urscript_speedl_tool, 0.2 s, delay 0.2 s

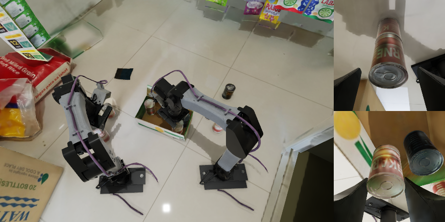R 34 783 368, -11 99 12, 69 0 72, 53. L -325 741 345, 7 99 15, 91 0 -42, 83. Camera 900, -1 88 48, 100 2 0

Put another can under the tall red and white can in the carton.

speedl(in_tool([-0.018, 0.004, 0.027, 0.00, 0.02, -0.01]), a=5) # right
rq_move(141) # right
speedl(in_tool([0.000, 0.000, 0.000, 0.00, 0.00, 0.00]), a=5) # left
rq_move(14) # left
